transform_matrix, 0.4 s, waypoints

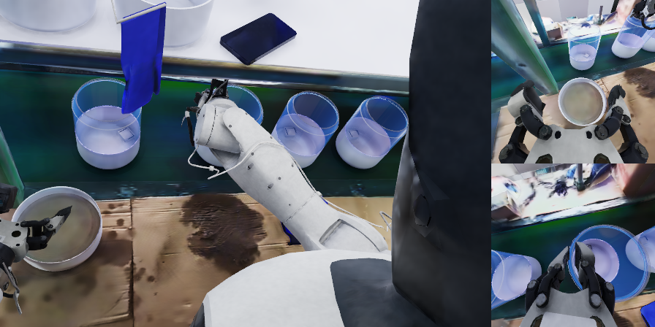R 641 -6 206, 86 -11 -51, -17 -98 -9, 10. L 358 353 222, 93 -25 -27, -26 -96 -2, 120. Camera 2 205 879, 52 -31 -80, -17 -95 26
right matrix: 0.488 -0.173 0.855 0.641 -0.162 -0.981 -0.106 -0.006 0.857 -0.087 -0.507 0.206; gripper: 0.010
left matrix: 0.259 -0.264 0.929 0.358 -0.091 -0.964 -0.249 0.353 0.962 -0.020 -0.274 0.222; gripper: 0.120

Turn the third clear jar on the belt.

right matrix: 0.494 -0.181 0.850 0.642 -0.160 -0.980 -0.115 -0.004 0.855 -0.079 -0.513 0.194; gripper: 0.000
left gripper: 0.116
